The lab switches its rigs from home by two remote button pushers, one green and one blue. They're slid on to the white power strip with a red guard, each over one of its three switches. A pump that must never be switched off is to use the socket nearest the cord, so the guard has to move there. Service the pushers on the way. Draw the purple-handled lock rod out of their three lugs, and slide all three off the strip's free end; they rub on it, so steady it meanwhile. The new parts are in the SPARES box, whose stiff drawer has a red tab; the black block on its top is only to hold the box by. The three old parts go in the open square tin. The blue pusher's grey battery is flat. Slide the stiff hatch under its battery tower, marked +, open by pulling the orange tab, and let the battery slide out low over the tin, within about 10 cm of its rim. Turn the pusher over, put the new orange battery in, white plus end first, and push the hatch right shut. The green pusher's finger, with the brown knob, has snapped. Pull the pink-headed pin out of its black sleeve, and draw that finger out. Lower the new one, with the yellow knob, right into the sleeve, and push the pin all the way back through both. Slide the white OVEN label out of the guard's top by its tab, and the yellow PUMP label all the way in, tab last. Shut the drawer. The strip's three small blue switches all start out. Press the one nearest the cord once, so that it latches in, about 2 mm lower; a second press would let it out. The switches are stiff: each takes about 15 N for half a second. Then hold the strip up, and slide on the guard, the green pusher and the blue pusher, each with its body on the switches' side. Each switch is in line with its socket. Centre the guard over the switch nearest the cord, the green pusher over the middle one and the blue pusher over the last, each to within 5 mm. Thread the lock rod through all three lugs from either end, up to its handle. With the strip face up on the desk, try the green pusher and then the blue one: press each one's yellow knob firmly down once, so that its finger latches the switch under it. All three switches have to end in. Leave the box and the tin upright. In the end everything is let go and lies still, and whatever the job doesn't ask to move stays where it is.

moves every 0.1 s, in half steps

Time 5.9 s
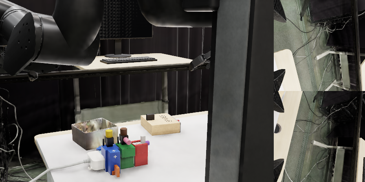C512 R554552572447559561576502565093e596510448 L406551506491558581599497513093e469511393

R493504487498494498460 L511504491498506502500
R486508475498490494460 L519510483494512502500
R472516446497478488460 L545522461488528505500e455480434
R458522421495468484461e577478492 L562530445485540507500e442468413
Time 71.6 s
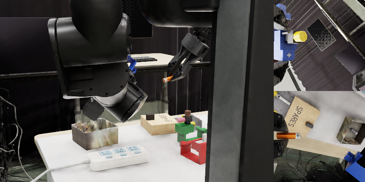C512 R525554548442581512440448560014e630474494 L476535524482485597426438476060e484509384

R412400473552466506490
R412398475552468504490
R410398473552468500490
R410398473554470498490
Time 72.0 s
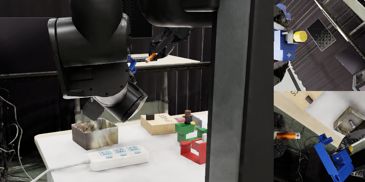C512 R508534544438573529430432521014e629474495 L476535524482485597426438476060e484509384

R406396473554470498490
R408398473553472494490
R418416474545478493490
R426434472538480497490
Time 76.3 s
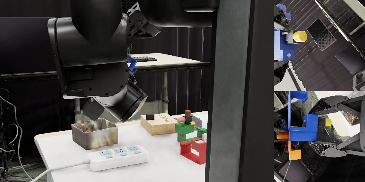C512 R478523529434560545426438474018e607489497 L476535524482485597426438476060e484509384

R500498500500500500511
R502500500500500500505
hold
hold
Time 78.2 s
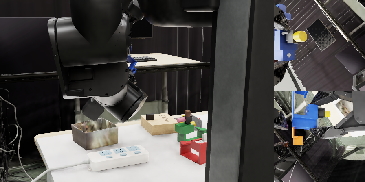C512 R474515523444566550419443485022e593494497 L476535524482485597426438476060e484509384

R441464481495518492475
R449484488497518490483
R455502491497518492500
R472520500497516492500
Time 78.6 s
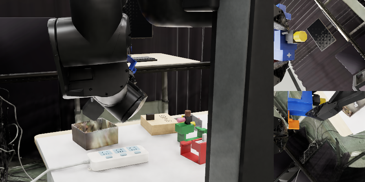C512 R465512521456571555415448498000e573496495 L476535524482485597426438476060e484509384

R482526503497512492500
R494522506498508494500
R496512504e493490510
R500506502e499490514
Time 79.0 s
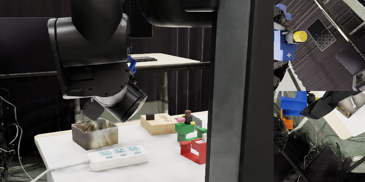C512 R463516522461573556413451503000e569496495 L476535524482485597426438476060e484509384

hold
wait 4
R502502502
R506506502
R508508503
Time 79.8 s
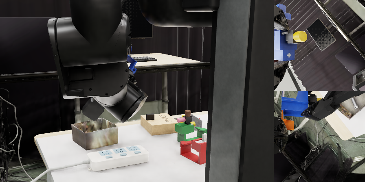C512 R464516523461573557413451503000e569495496 L476535524482485597426438476060e484509384

R510510501e515494511
R512512501e517492513
R514510503
R516512503
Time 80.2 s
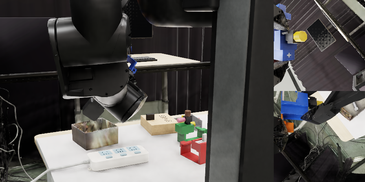C512 R466518523460572557413451503000e573494497 L476536524482485597426438477060e484509384

R514512503498500500500
R514516503
R516516501
R516516501
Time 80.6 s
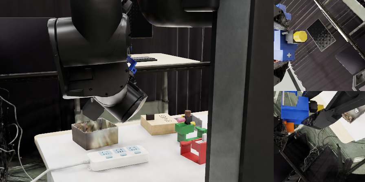C512 R468520524460573556413450503000e575495497 L476536524482485597426437477060e484509384

R512512501e515496507
R508510501e511494509
R508508501
R508508501
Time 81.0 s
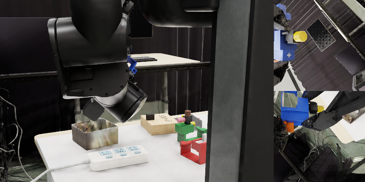C512 R469521524460572556414450502000e577494499 L477536524482486597426437477060e484509384

R506508500
R506506500
R506506500
R506508500
R506508500
R506506500
R506506500
R506508500
R506508500
R506508500
R506508500
R506508500
R506506500
R502502498
R498500498
R494486498 Le468502498
R490472499 Le458502497
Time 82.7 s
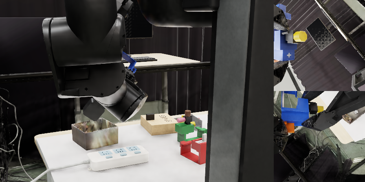C512 R469520524461573556413451503000e576493499 L476535524481485597425438475060e482509384

R501456508498500502500 L504502502
R511444515496500506500 L508506501
R534456525489502513540 L512514499493504508490e464500497
R554478530481504519540e579486516 L514520497491506513490e454498495
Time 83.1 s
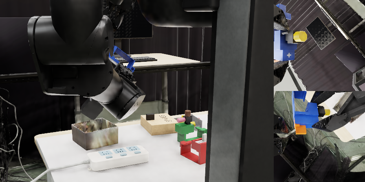C512 R474514527458576550415448508016e582491501 L475535524481485597427436476060e476509383

R578518530468510524533e619494495 L527526494486514529490
R590542527460512529515 L533536490481516541490
R599564514452514526500 L533544484478518550490
R602568504450514524500 L538552481476520556490
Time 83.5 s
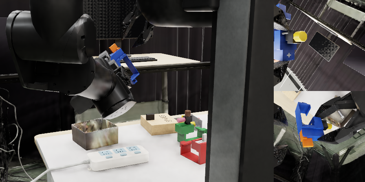C512 R492525530447580529427440533040e609488497 L481539523496492600450414491060e469508381

R597570485450516522500 L536552481478520558490
R598572477450516520500 L536550481480522559490
R595574467446514518500 L534550480483526559490e452490498
R600580474447516512500 L531548482485528559490
